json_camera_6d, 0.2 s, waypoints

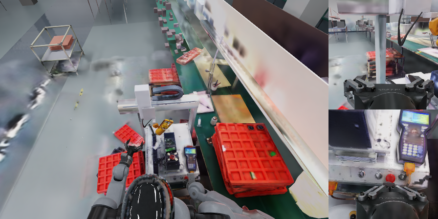R 171 549 1207, -6 21 98, 99 -13 9, 0. L -221 240 1231, 20 -56 80, 98 14 -14, 102. Camera 1282, -2 -64 -76
{"right": {"position": [0.171, 0.549, 1.207], "rotation": [-0.145, -0.968, 0.203, 0.988, -0.129, 0.088], "gripper": 0.000}, "left": {"position": [-0.221, 0.240, 1.231], "rotation": [0.034, -0.816, -0.578, 0.980, 0.141, -0.142], "gripper": 0.102}}

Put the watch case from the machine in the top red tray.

{"right": {"position": [0.154, 0.475, 1.155], "rotation": [-0.458, -0.878, 0.141, 0.864, -0.402, 0.303], "gripper": 0.019}, "left": {"position": [-0.221, 0.240, 1.231], "rotation": [0.034, -0.816, -0.578, 0.980, 0.141, -0.142], "gripper": 0.102}}
